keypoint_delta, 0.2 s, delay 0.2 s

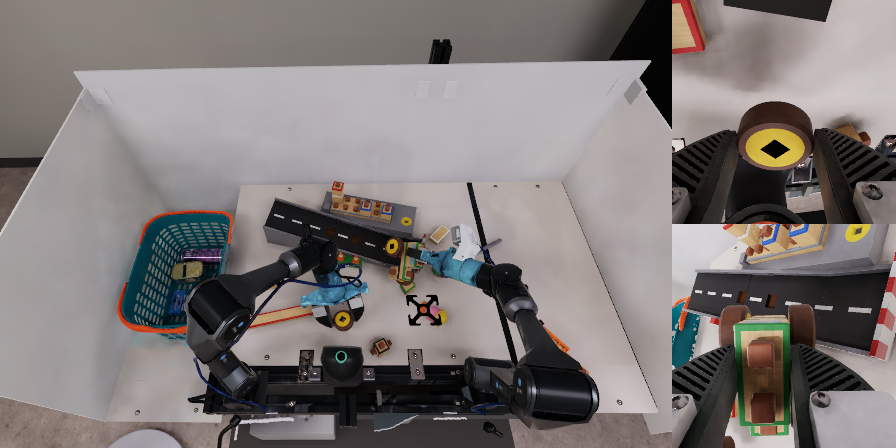R 187 856 477, -61 53 59, 71 69 12, 31. L -2 941 340, 21 94 -27, 97 -17 17, 51. Camera 1006, -2 83 56, 100 2 0

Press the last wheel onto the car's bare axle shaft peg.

R500500500523522504478478496 L510470524520476498604476504
